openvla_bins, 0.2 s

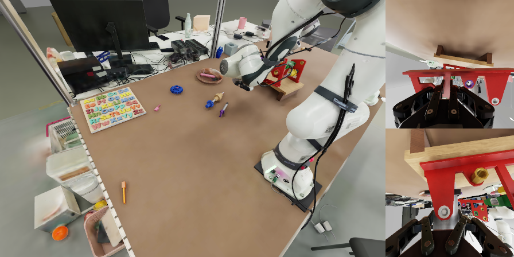R 564 -540 1140, -78 62 -10, 53 58 -61, 65. L 428 -323 946, 81 -11 58, -54 -54 65, 18. Camera 669, 7 -65 -76

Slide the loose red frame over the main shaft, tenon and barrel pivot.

128 128 128 128 128 128 71 143 121 143 141 134 123 0
